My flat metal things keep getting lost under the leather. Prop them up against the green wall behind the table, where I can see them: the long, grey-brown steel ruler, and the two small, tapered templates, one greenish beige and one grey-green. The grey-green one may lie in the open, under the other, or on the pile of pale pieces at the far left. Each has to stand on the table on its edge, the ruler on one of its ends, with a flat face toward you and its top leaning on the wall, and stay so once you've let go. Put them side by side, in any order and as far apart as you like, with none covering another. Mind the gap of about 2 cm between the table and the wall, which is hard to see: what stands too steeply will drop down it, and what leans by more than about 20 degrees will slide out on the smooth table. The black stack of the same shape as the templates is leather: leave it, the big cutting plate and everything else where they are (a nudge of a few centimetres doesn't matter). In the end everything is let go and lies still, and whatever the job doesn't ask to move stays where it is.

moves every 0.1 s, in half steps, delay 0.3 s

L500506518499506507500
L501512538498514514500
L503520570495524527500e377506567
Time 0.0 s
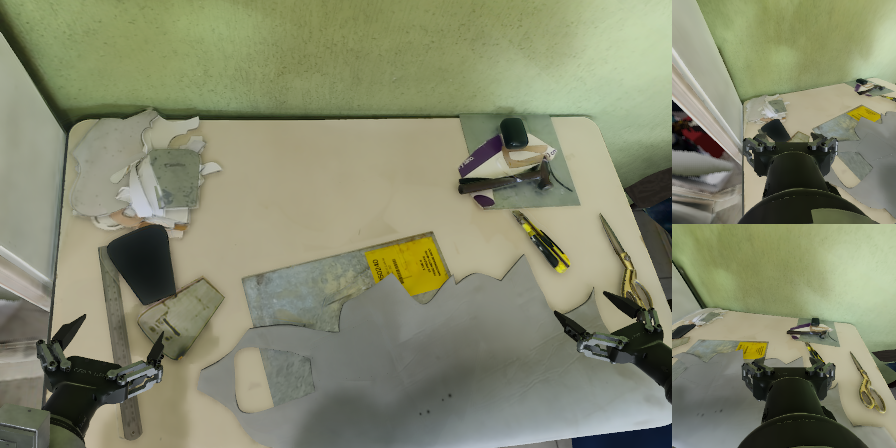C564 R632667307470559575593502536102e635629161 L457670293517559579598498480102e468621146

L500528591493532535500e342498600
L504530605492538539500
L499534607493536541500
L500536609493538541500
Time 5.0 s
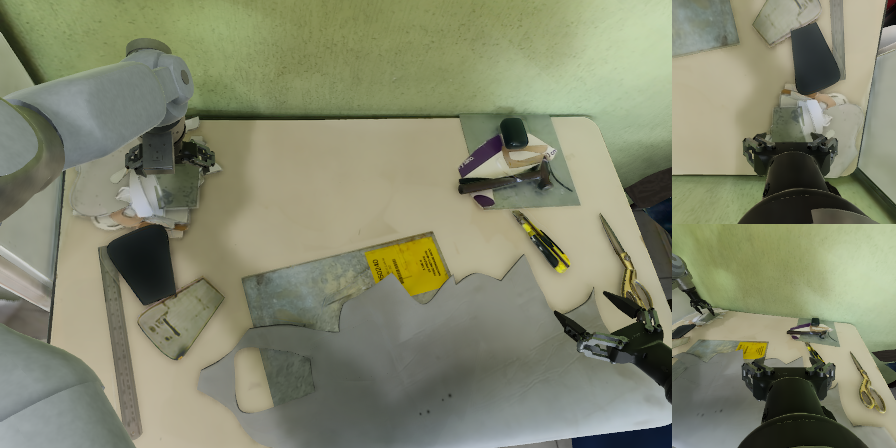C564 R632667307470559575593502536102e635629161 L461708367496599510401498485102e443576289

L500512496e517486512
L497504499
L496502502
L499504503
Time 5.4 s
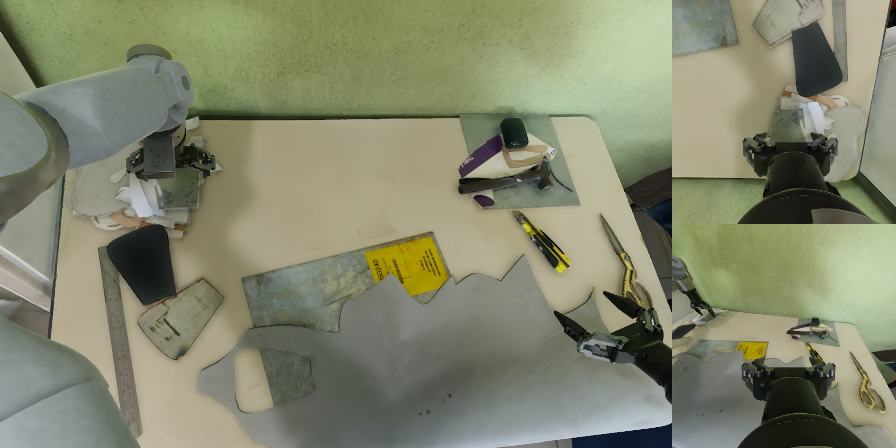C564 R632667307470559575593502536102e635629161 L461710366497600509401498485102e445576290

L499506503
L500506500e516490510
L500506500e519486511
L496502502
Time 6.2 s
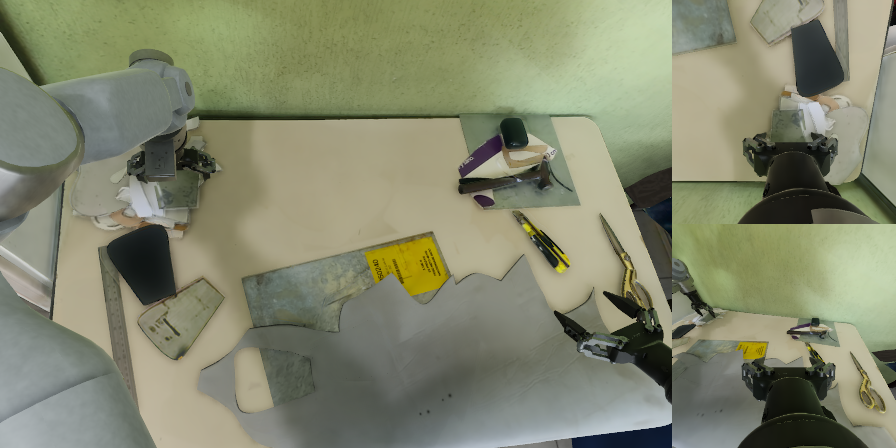C564 R632667307470559575593502536102e635629161 L461712367496599509401498485102e448574292

L500508500e518492509
L500500500
hold
hold
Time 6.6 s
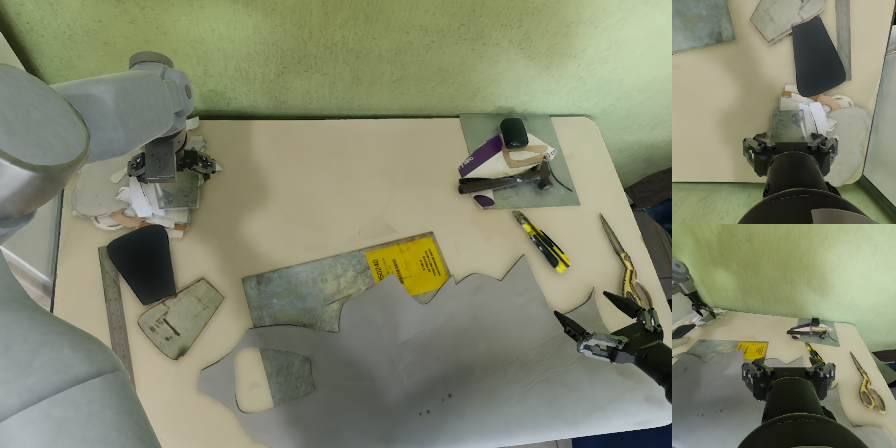C564 R632667307470559575593502536102e635629161 L461713367496599509401498485102e450574293

hold
L500502500500500500460
L500502500500500500460
L504504500499500498460
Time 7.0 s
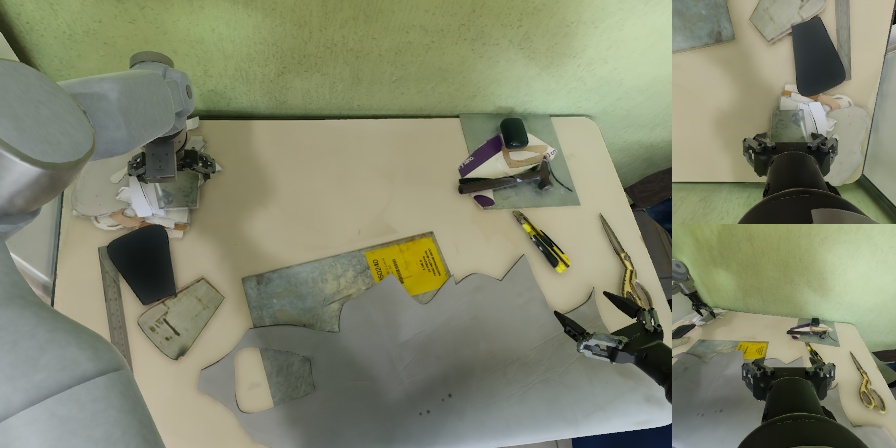C564 R632667307470559575593502536102e635629161 L461713367496599510401498485102e451573294

L510506493498500496460
L510506493499500498460
L509506491499500498460
L509506491
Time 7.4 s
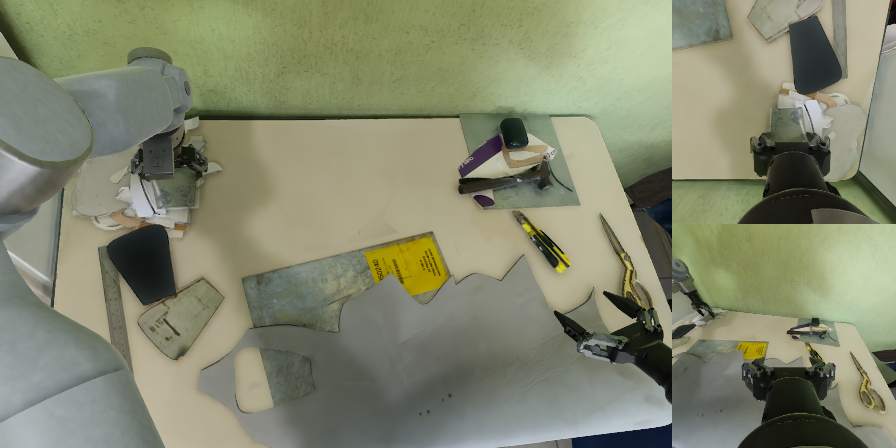C564 R632667307470559575593502536102e635629161 L459712368495599510401497485083e451573293

L509506491
L509504491
L509504491
L500500500500500500490
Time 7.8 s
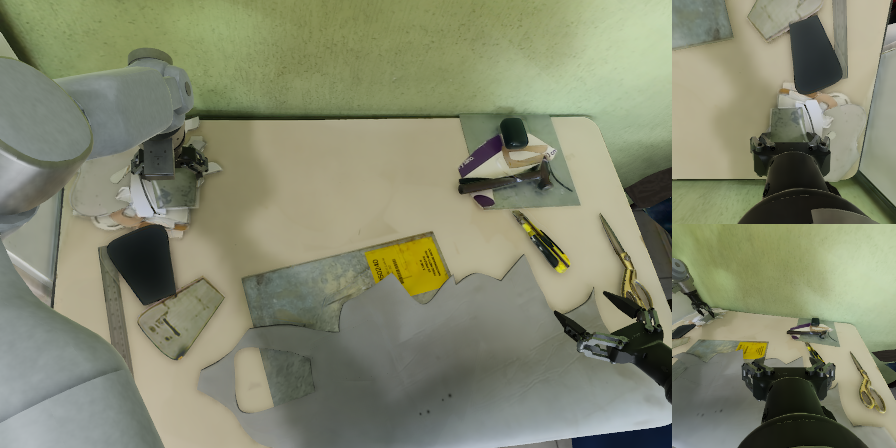C564 R632667307470559575593502536102e635629161 L459712368495599510401497485083e450573293

L500500500
hold
hold
hold
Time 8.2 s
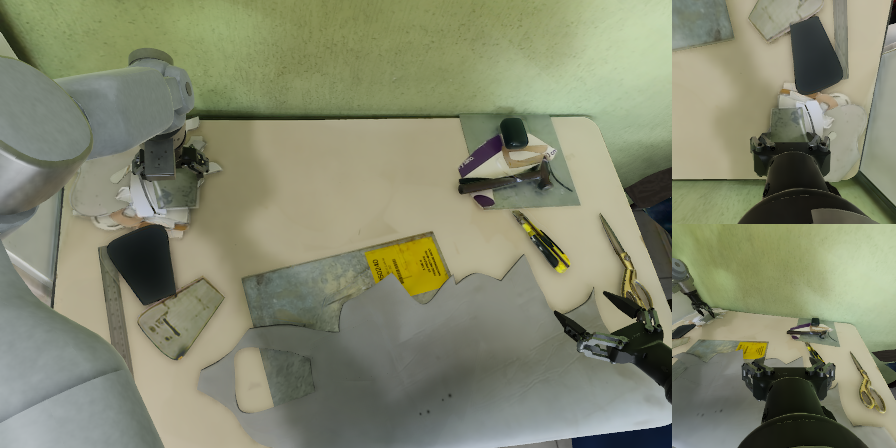C564 R632667307470559575593502536102e635629161 L460712368495599510401497485083e450572293

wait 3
L502482499
L502464499
L502454504
L504454503
L503474501
L500490500
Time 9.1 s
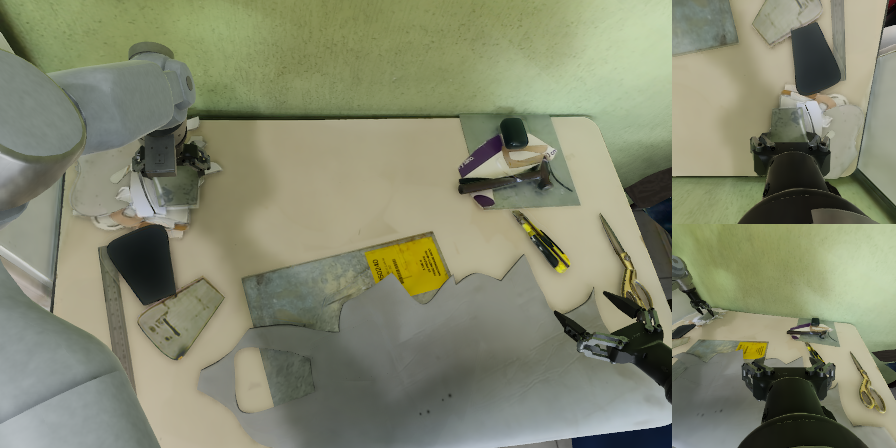C564 R632667307470559575593502536102e635629161 L461707367495599510401497485083e450569293

hold
L496498500
L495498503
L495498503
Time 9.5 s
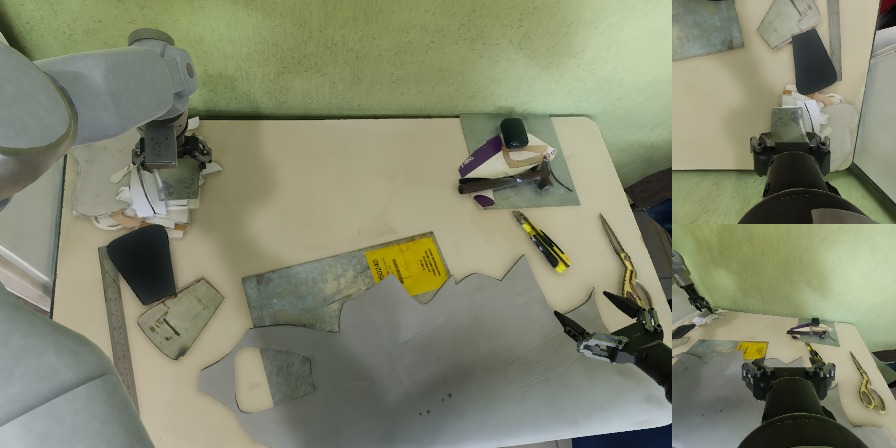C564 R632667307470559575593502536102e635629161 L462703367495599510401497485083e449566292

L496498502
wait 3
L506496504504492498490
L512494507506482495490
L525492510513468489490
L533490513518458487490
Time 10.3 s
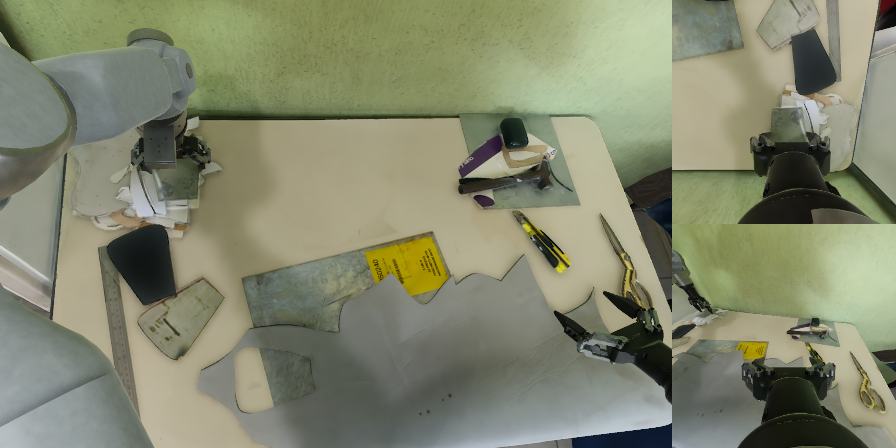C564 R632667307470559575593502536102e635629161 L461703367495599511401497483083e448566291

L538488510519454484490
L545488509518452482490
L543488510518450482490
L544488512519450484490
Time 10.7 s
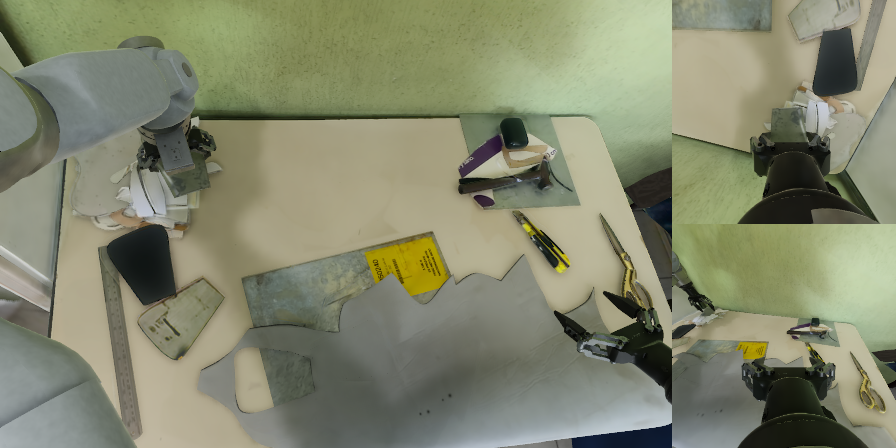C564 R632667307470559575593502536102e635629161 L465700371498598521409507458083e445565289

L545490509519450484490
L546492507519452484490e476534487
L545490509520452481490e476542487
L546490508519450480490
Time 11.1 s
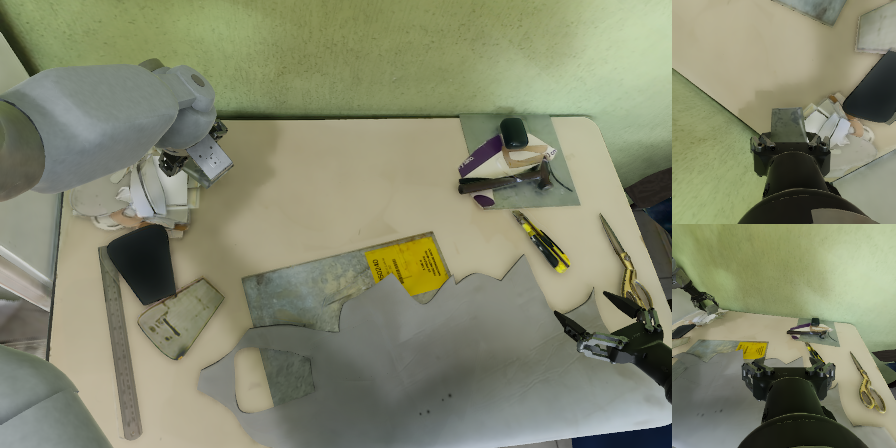C564 R632667307470559575593502536102e635629161 L471697375499594535434526430083e440567285

L548486512519454475490
L549486514521458470490
L543484515522460467490
L544484512520462464490
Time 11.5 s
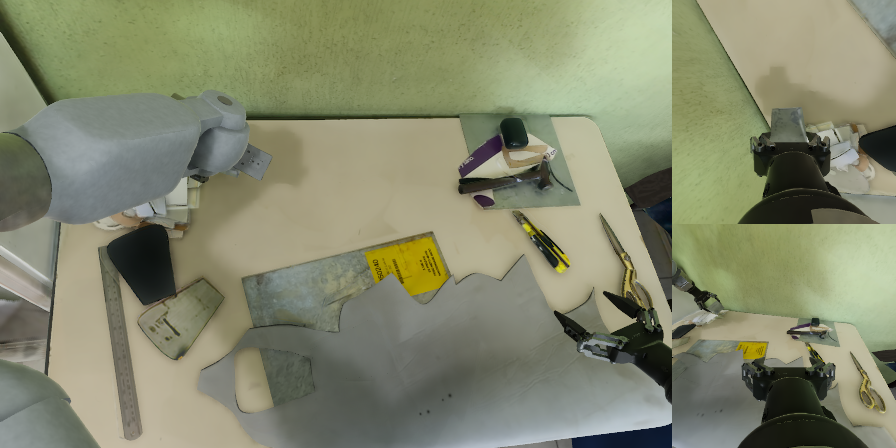C564 R632667307470559575593502536102e635629161 L479694379495588548468544416083e437574283

L545482514522462463490
L543482515522462463490
L545482514520464464490
L545480514521464465490e508536503
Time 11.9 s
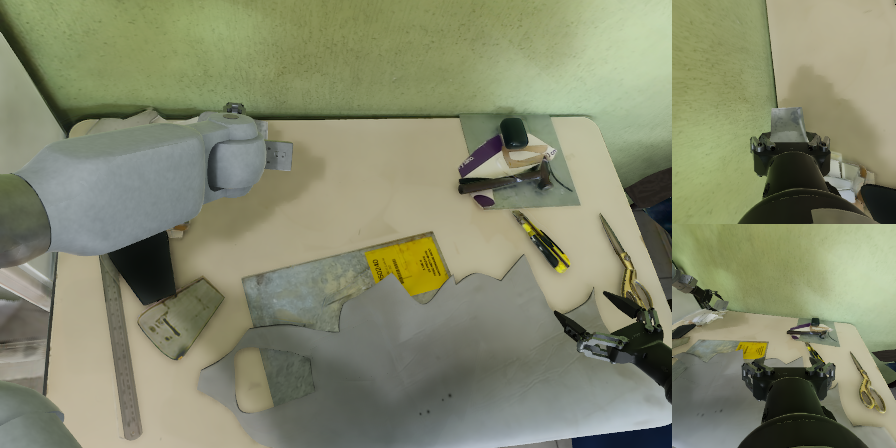C564 R632667307470559575593502536102e635629161 L486690383500579561507561421083e433584280

L546482513521464465490e512548503
L549482514522464463490
L547482515521462461490
L547484515521464461490
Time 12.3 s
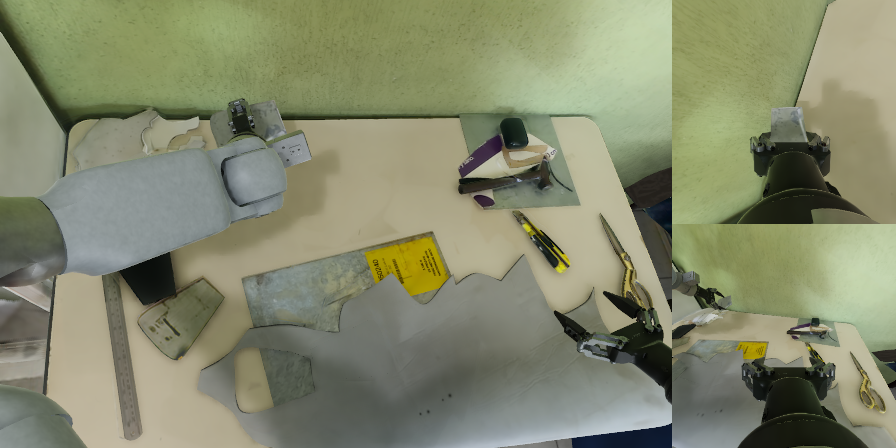C564 R632667307470559575593502536102e635629161 L493685386500568573545565439083e433591279

L557492521523466460490e542552517
L560502526522468458490e551552522
L568512534521474456490
L568522538522476454490
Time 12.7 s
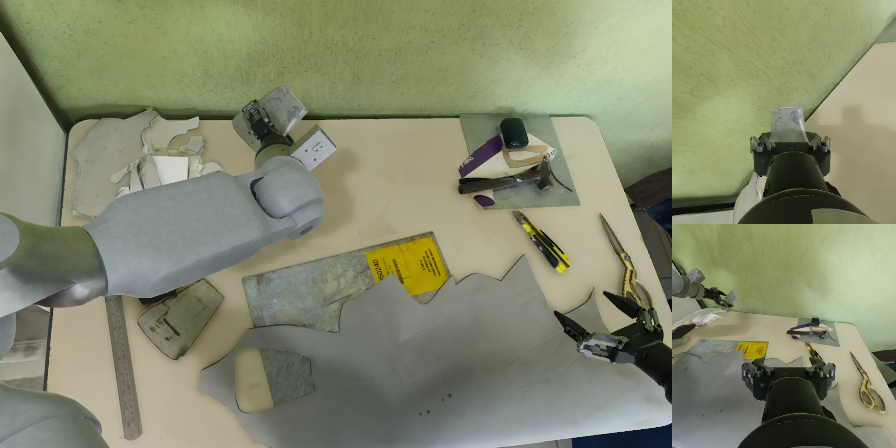C564 R632667307470559575593502536102e635629161 L502681390496556583577555467083e438605279

L569526540522476454490
L569526542522476454490
L560524542522478458490e590582492
L552526539519480462490e590576487
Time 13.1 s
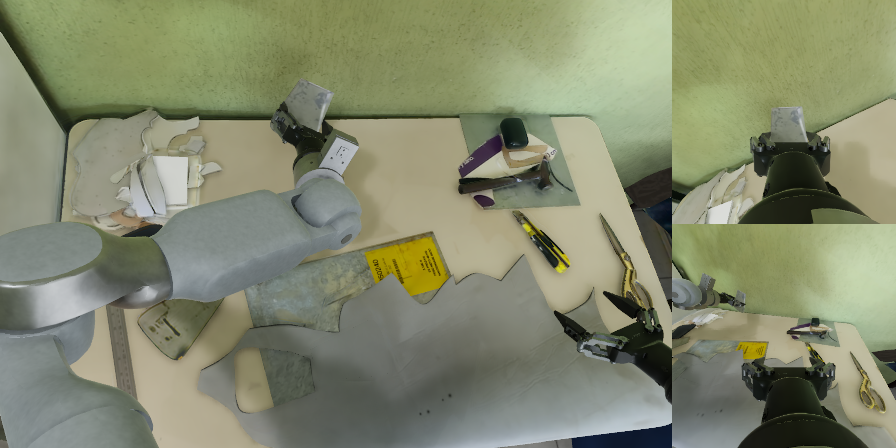C564 R632667307470559575593502536102e635629161 L517683397496542591595529491083e451618283

L524540544513486471490
L503544552507492483490
L482534540503492492490
L487522524501494497490
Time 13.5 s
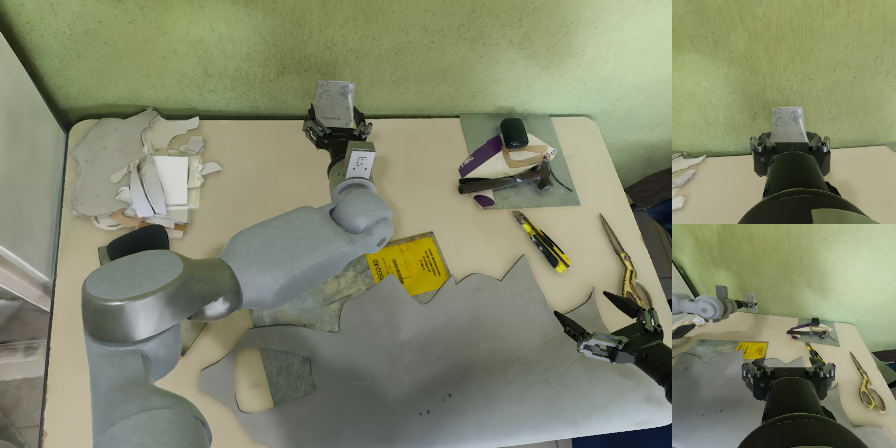C564 R632667307470559575593502536102e635629161 L531687406495529596600498506083e468632282

L500510509
L503506501
L501504497
L504502498
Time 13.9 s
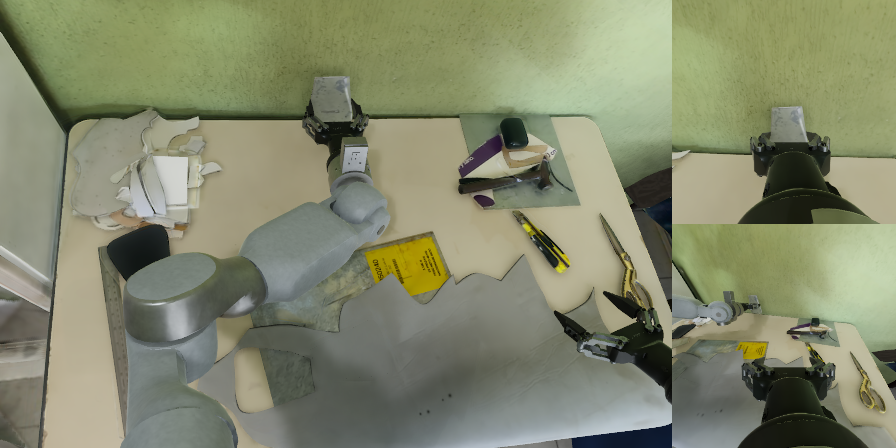C564 R632667307470559575593502536102e635629161 L530692413493526596599492510083e476635283

L505502497
L505502497
L504502498
hold
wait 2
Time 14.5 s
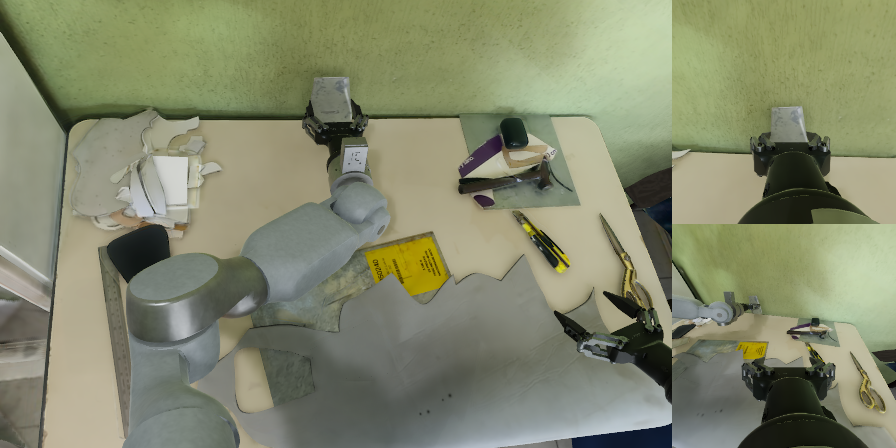C564 R632667307470559575593502536102e635629161 L530693413492526596599492510083e477636283

L502502504
L502504508
L498504510
L495504512502500499490
L495502513
L496504511
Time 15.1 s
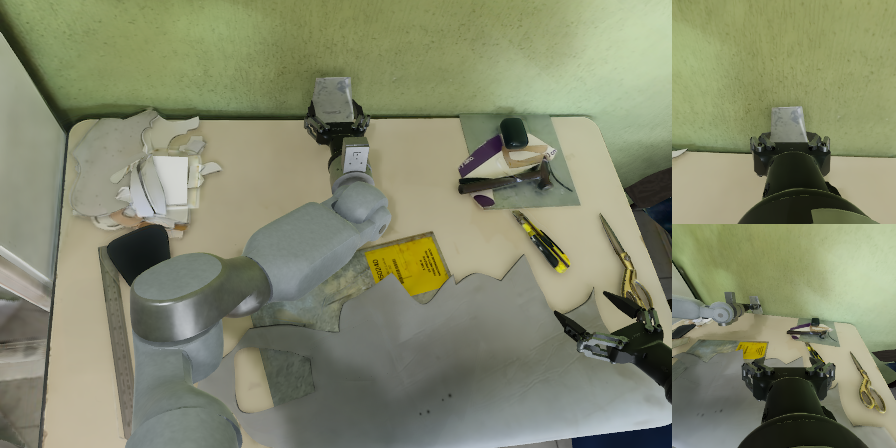C564 R632667307470559575593502536102e635629161 L531694414493526596599492510083e478636283

L496504511
L497502512
L495502512
L495502509
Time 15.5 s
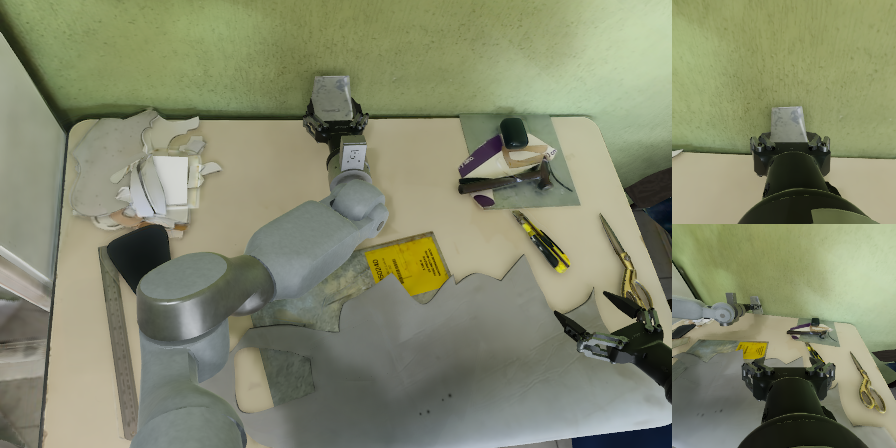C564 R632667307470559575593502536102e635629161 L531695416493526596599491509083e479636283

L495502504
L497502504
L498504501
L498506501
